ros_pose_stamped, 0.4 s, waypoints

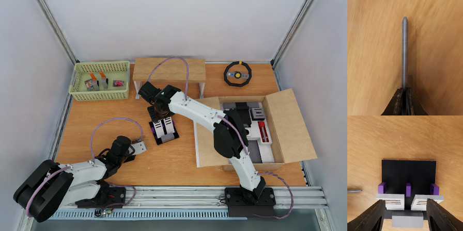R 325 67 121, 30 12 -95, 38 -93 1, 43. L 235 213 15, 72 -12 -68, -67 -35 -65, 6. Camera -167 3 961, 50 0 -86, 0 -100 0
right_pose: {position: {x: 0.3247, y: 0.0665, z: 0.1214}, orientation: {x: -0.968, y: -0.191, z: -0.162, w: 0.028}}
right_gripper: {position: 0.0432}
left_pose: {position: {x: 0.2348, y: 0.2129, z: 0.0146}, orientation: {x: -0.743, y: 0.539, z: -0.355, w: 0.179}}
left_gripper: {position: 0.0056}

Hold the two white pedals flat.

right_pose: {position: {x: 0.3250, y: 0.0666, z: 0.1216}, orientation: {x: -0.968, y: -0.191, z: -0.163, w: 0.028}}
right_gripper: {position: 0.0440}
left_pose: {position: {x: 0.2449, y: 0.2078, z: 0.0263}, orientation: {x: -0.739, y: 0.529, z: -0.377, w: 0.180}}
left_gripper: {position: 0.0000}
